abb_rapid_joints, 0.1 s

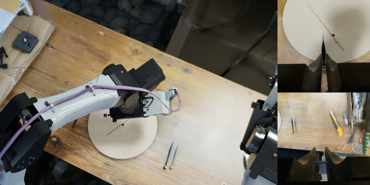R joints -10 86 111 -87 -5 -9, 280 -268 322, 48 1 -88, 1 -100 -1, 17. L joints -33 112 83 -55 0 33, 308 49 64, 8 -6 -99, -91 -40 -5, 5. Camera 20 -113 1111, 33 12 -94, 35 -94 0
T_ROB_R: MoveAbsJ [-10.2,86.0,110.6,-86.6,-5.5,-9.2], vmax, fine, tool0;
T_ROB_R: g_MoveTo 17.1;
T_ROB_L: MoveAbsJ [-33.1,111.7,82.5,-54.9,0.4,33.2], vmax, fine, tool0;
T_ROB_L: g_MoveTo 5.3;

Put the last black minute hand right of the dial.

T_ROB_R: g_MoveTo 15.9;
T_ROB_L: MoveAbsJ [-34.7,116.5,87.6,-57.3,0.3,4.9], vmax, fine, tool0;
T_ROB_L: g_MoveTo 0.0;
